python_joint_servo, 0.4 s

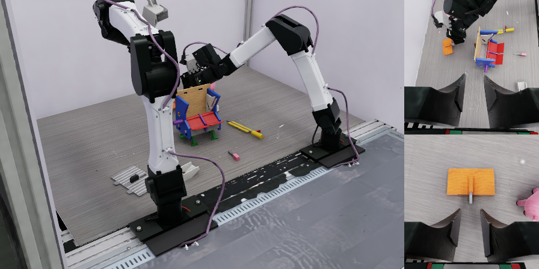R joints 26 119 76 7 11 7, 502 -88 55, 80 18 -58, 22 -97 0, 33. L joints -6 94 105 -74 59 72, 330 139 312, 14 -88 -46, -98 -6 -18, 34. Camera -726 720 745, 71 -50 -50, -58 -82 0
right.servo_j([0.456, 2.085, 1.335, 0.120, 0.193, 0.128])
right.gripper.move(0.033)
left.servo_j([-0.113, 1.649, 1.829, -1.295, 1.025, 1.249])
left.gripper.move(0.034)

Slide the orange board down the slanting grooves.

right.servo_j([0.450, 2.144, 1.385, 0.127, 0.187, 0.125])
left.servo_j([-0.113, 1.652, 1.829, -1.295, 1.025, 1.249])
left.gripper.move(0.035)
